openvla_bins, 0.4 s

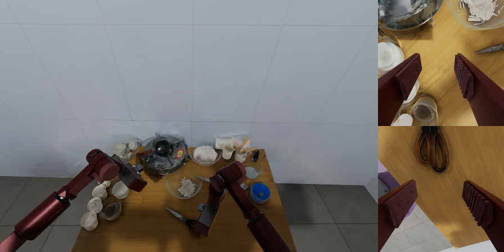R 86 383 729, 1 73 69, 51 -60 62, 54. L -216 245 815, 27 49 83, 71 48 -51, 39. Base. Camera 892, 0 -73 -69

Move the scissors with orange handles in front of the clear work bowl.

done
